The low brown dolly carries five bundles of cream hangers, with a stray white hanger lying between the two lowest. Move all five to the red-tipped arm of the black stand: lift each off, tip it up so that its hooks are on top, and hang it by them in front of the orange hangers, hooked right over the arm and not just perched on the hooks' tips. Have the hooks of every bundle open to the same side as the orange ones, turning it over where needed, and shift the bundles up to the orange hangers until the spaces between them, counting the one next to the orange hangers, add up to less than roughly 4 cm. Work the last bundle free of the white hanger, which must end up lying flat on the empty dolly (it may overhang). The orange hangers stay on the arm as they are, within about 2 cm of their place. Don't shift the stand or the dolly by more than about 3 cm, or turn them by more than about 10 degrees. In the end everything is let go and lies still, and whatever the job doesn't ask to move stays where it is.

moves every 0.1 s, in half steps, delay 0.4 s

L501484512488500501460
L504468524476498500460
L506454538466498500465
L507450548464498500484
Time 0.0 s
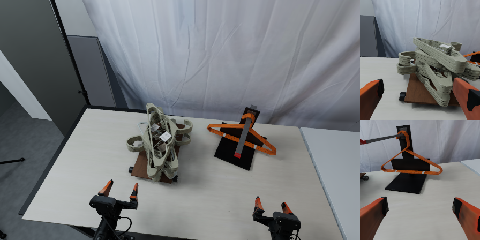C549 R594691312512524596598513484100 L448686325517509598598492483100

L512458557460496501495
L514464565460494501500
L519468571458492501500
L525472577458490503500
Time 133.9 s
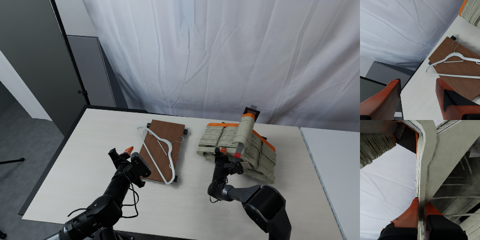C549 R559698375528512595540589477005 L463651338512537592554575463050

hold
hold
hold
R500500500500500500540
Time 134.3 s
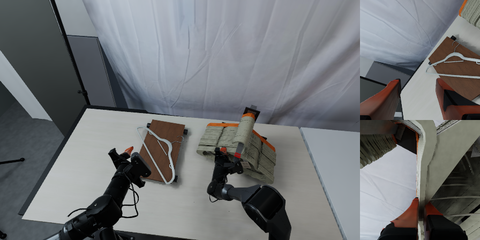C549 R559697376529512595538590477005 L463651338512537592554575463050

R500500500500500500540
R500500500500500500528
R498506498496498502509
R498508498
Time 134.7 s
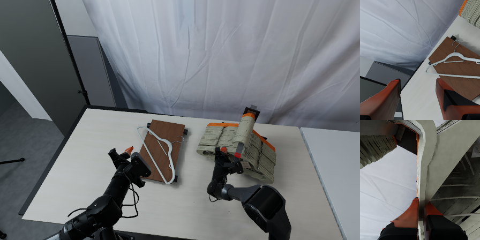C549 R559697376529511595538590478015 L463651338512537592554575463050

R498508500
R498506500
R495506488
R494504476
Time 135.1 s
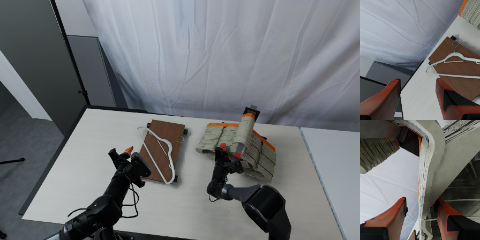C549 R559696376529510595539590478044 L463651338512537592554575463050

R489508455496500502500
R486510441494500502500
R488508441494500502500
R493504456
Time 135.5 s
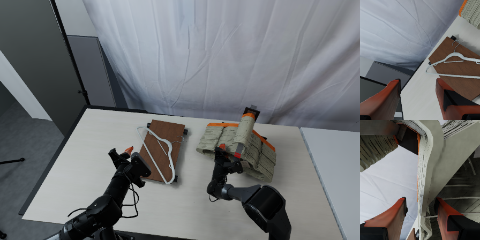C549 R559697375529512595539589477044 L463651338512537592554575463050

R496502464498498502500
R498500466498496502500
R498500468498496502500
R498502472498496502500
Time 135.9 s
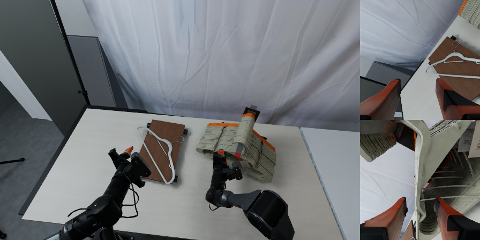C549 R555698367527515595538589475044 L463651338512537592554575463050

R498502476498496502500
R499504478498496502500
R499504478496496502500
R497506478496496502500
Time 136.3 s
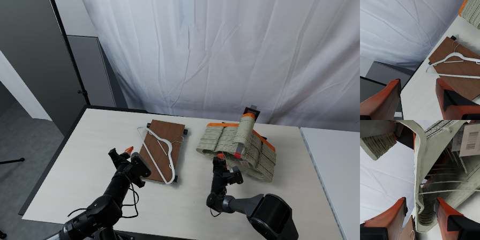C549 R555698363524517596538589475044 L463651338512537592554575463050

R499506482
R501506488
R501506492
R502506494
